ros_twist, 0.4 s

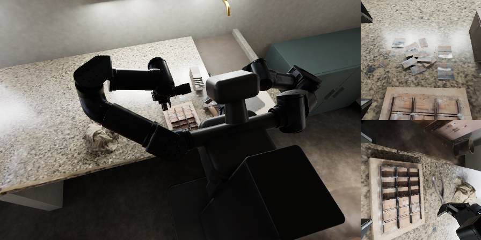R 211 -8 102, -5 74 -67, 100 2 -5, 106. L 369 195 107, 57 1 -82, -82 -3 -57, 106. Camera -270 266 904, 51 -14 -85, -26 -96 0

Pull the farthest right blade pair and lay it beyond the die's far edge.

right_twist: {linear: {x: -0.002, y: 0.000, z: -0.001}, angular: {x: 0.00, y: -0.01, z: 0.00}}
right_gripper: {position: 0.106}
left_twist: {linear: {x: 0.003, y: 0.000, z: -0.002}, angular: {x: 0.00, y: -0.01, z: 0.00}}
left_gripper: {position: 0.106}
